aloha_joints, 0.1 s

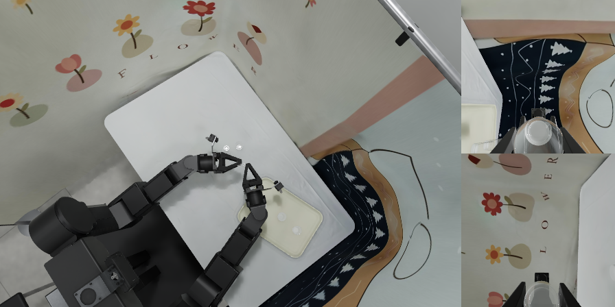R joints -29 0 20 -72 -99 -9 47, 539 55 152, 41 91 -1, 0 -1 -100, 25. L joints 12 2 0 95 87 16 -34, 521 90 152, 83 -55 0, -1 0 100, 32. Camera 389 -47 1421, 10 14 -99, 81 -59 0
[0.202, 0.043, -0.002, 1.657, 1.525, 0.283, -0.587, 0.32, -0.498, 0.005, 0.345, -1.254, -1.734, -0.157, 0.823, 0.25]

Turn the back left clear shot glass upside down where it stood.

[0.202, 0.043, -0.002, 1.657, 1.525, 0.283, -0.587, 0.29, -0.498, 0.005, 0.345, -1.254, -1.734, -0.157, 0.823, 0.19]
